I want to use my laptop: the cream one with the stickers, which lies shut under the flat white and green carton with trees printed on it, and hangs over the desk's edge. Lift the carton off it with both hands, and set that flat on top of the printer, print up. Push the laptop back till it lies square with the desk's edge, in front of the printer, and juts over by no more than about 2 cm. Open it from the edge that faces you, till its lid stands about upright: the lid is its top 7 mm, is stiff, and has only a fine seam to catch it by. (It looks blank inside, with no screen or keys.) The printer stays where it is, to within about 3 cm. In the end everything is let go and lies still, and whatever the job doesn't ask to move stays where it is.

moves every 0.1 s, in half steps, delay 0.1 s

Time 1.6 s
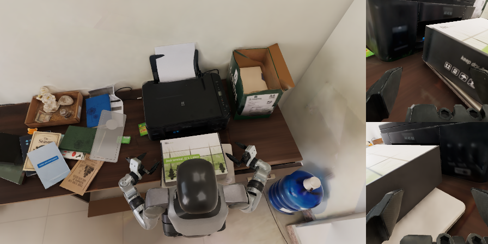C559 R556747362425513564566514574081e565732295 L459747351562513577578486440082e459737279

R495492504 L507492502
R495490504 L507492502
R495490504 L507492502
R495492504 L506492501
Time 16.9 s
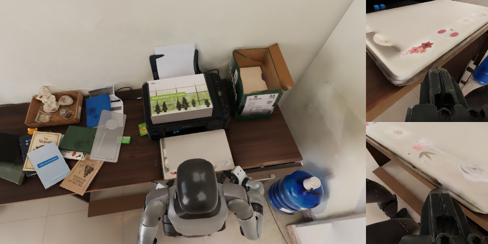C559 R548764336434550556565502576000e563726269 L485763326559525577580499440000e460725255

R490480526514498502500 L492484522507494499500
R490480526514498502500 L492484522510494500500
R490480526512498503500 L491486520510494500500
R490478526512498503500 L491486520510494500500
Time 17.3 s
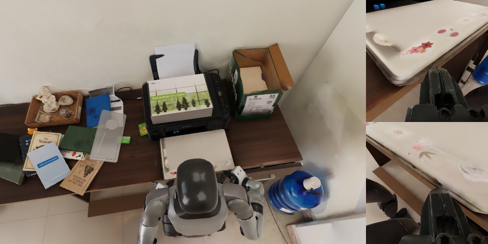C559 R548764336433550556565502576000e564726269 L485763326559525577580499440000e460725255

R490478526512498503500 L491484520507492499500
R490478526512500503500 L491484520507492499500
R490478526512500503500 L492484522507494499500
R490478526512500503500 L492484522510494500500
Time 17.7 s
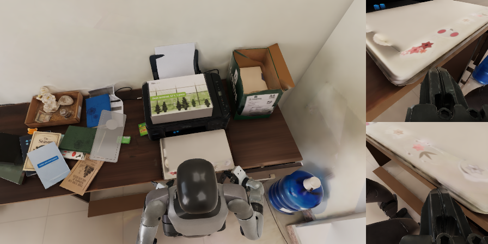C559 R548764336433550556565502576000e564726269 L485763326559525577580499440000e460725255

R490478526514500502500 L492484522510494500500
R494480518511498501500 L491490517506494501500
R496482511507498499500 L490496516503494500500
R497484510506496501500 L488496514501496502500
R498486507506496501500 L488498514
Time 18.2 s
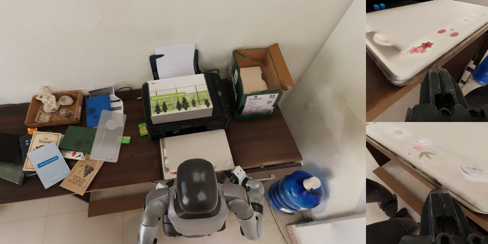C559 R549763336434550556565501576000e564726269 L485763326559526577580499440000e460725255

R500484516508500501500 L487496518502494503500
R500480526511502501500 L486494521504492502500
R499476531514502502500 L485496522504490502500
R499472537517504502500 L483496524504490502500
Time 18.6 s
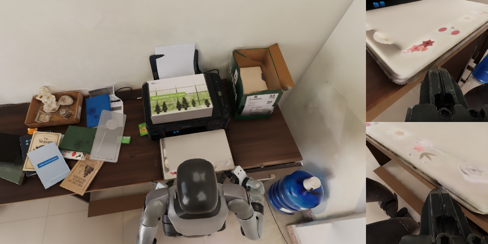C559 R549763336433550555564502577000e564726269 L484763327559527577580499439000e460725255

R497466541520504502500 L482496522504490502500
R498462545522504503500 L482498522503490500500
R493454546525502503500 L483496521504490502500
R492446545527500504500 L483494521504490502500
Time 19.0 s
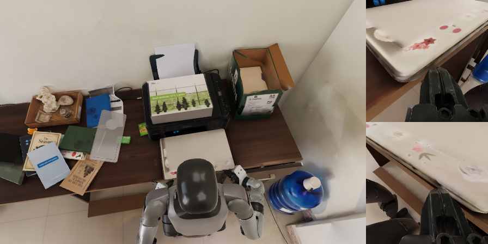C559 R549763337434550556565502576000e564726270 L484764327558528577580498440000e460725255

R491440543525500503500 L483492521504490502500
R491432543525500503500 L485492522506492501500
R491426543527498502500 L485492522506492501500
R491430540526498500500 L485492520506492501500
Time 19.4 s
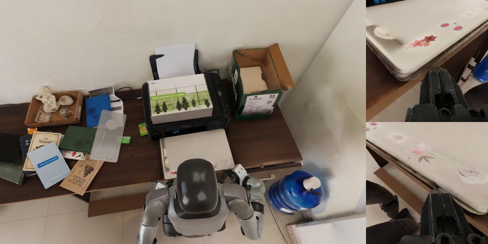C559 R549760337434550555566504575000e565726269 L484764327558528576580498440000e460725255

R491430540526498500500 L485490520506492501500
R491430540526500500500 L485490522506492501500
R492430537526500500500 L485490522506492501500
R492432537526500500500 L486490521506490501500
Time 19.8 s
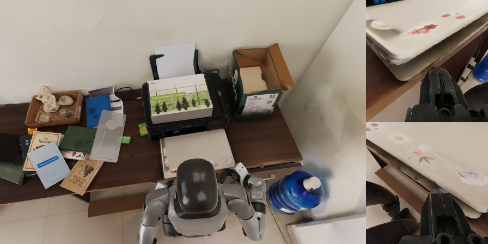C559 R549756337434550555566503575000e566724269 L484764327558528576580498440000e460725255

R492442537524498501500 L486490521507490502500
R493452536524498501500 L486490521507492502500
R492458535524498501500 L486490521508492501500
R492460535523500500500 L486490521506492501500
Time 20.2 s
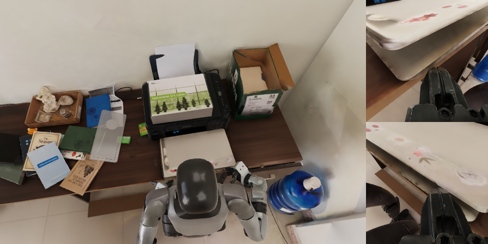C559 R549753338434550555565503575000e567724268 L484765327558529576580498440000e460725255

R493460536523500500500 L486490521506492501500
R493460536523500500500 L486490521506492501500
R492460535526498500500 L486490521506492501500
R492460535526498500500 L486490521506492501500
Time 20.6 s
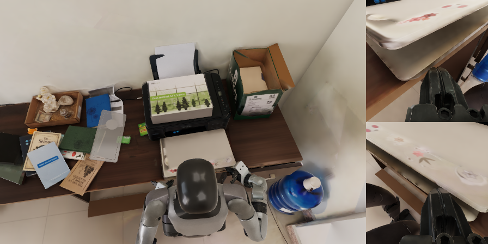C559 R549753338434550555566504575000e567724268 L484765327558529576580498440000e460725255

R496472521520498499500 L486490521506492501500
R499482506514496499500 L486490521507492499500
R501494492507496499500 L486490521508492501500
R504512479497496500500 L486490521508492501500
R503530482494496499500 L486490521506492501500
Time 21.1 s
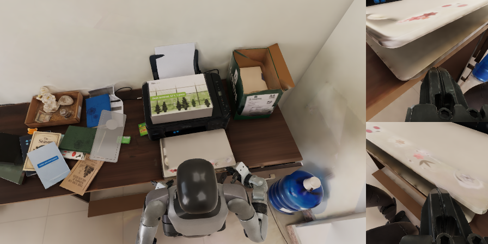C559 R550753336434549556565501576000e566724268 L484765327558528576580498440000e460725255

R499536496 L486488521506492501500
R492526522 L486488521506492501500
R488510543 L486488521506490501500
R490484542504500502500 L486488521507490499500
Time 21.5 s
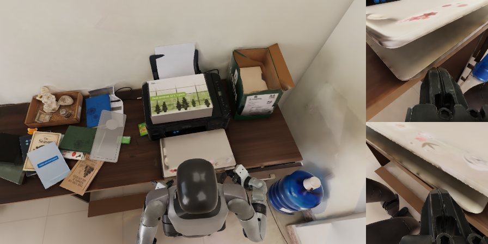C559 R549758338433550555564501577000e566724268 L484765327558529576580498440000e460725255

R494468528504502502500 L486488524508492501500
R493444523508502504500 L486488524508492501500
R492424532514502504500 L486490521508492501500
R488402546522504508500 L486490521506492501500
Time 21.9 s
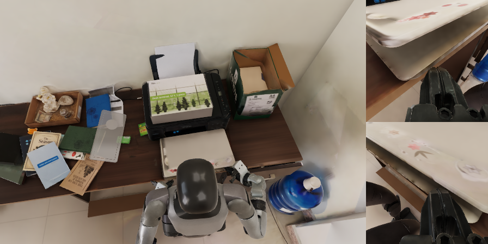C559 R549755339433552553565507575000e567725271 L484765327558529576580498440000e460725255

R487388557527506509500 L486490521506492501500
R485382568533510509500 L486488521506492501500
R486380578535514508500 L485488522508492501500
R488390578530516509500 L487486523508492501500
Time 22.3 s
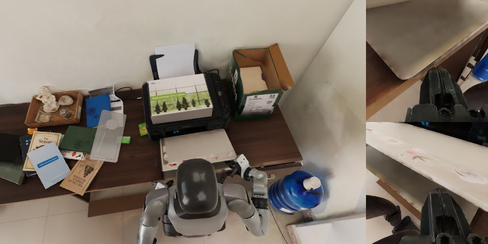C559 R547740347434543562569504572000e570725275 L484765326558530576580498440000e460725255

R489404570522516508500 L487486523508492501500
R491412572517518505500 L487486523508492501500
R491416572515520503500 L486486524508492501500
R490424574514520502500 L486486524508492501500
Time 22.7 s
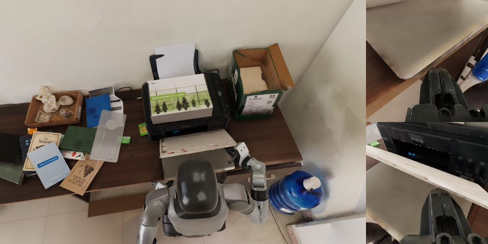C559 R545727358440536571577502564000e571727288 L484765326558530576580498440000e460725255

R492430576511520501500 L486486524508492501500
R490436580511520501500 L487486523508492501500
R489442583511520501500 L487486523508492501500
R487452587510518503500 L489486524508492501500
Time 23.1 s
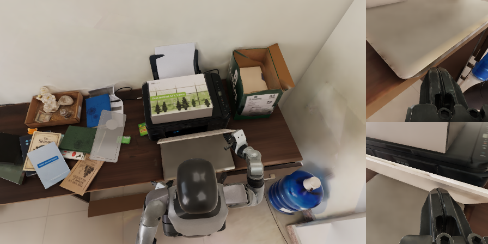C559 R543718371447533578583502555000e570727305 L484765326558530576580498440000e460725255

R487458590508514501500 L487486523508492501500
R488468578507512499500 L487486523508492501500
R491476569504508499500 L487486523510492500500
R491480553504506499500 L487486523508492501500
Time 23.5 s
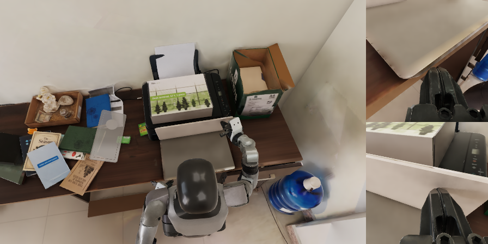C559 R541714383452532582587502550000e566724316 L483765326557530576580498441000e460725255

R492478545507504499500 L489486522508492501500
R495478529507504499500 L489486522507492499500
R497478518507502499500 L489486522508494501500
R497478512507502499500 L489486522508494501500
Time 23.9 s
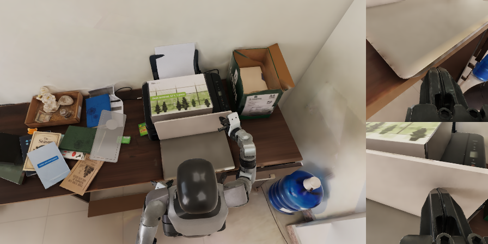C559 R540715388454533582587503548000e565723319 L483765327557530576580498441000e460725255

R497476510509502498500 L491486520508494501500
R497476510509502498500 L491486520508494501500
R497476510509500498500 L489486522508494501500
R497476510508500501500 L489486522508494501500
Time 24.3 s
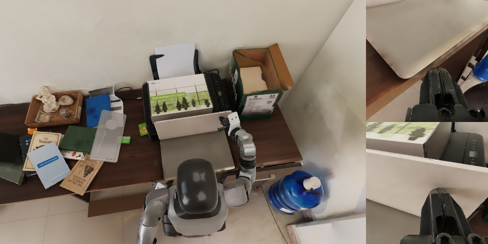C559 R540715388454534582588502548000e565723319 L483765327557530576580498441000e460725255

R496476508508500501500 L489486522508494501500
R496476508508500501500 L491486520508494501500
R496476508508500501500 L491486520508494501500
R497480505508500501500 L489486522508494501500
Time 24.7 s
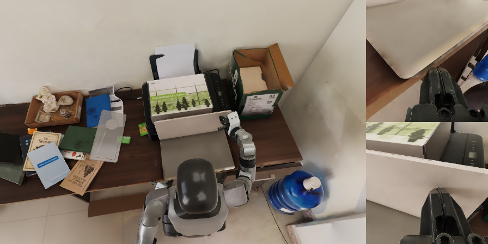C559 R540714388454533583588502548000e564723320 L483765327557530576580498441000e460725255

R498486504 L491486520508494501500
R498488504 L489486522508494501500
R498490501 L489486522508494501500
R498492501 L489486519508494501500
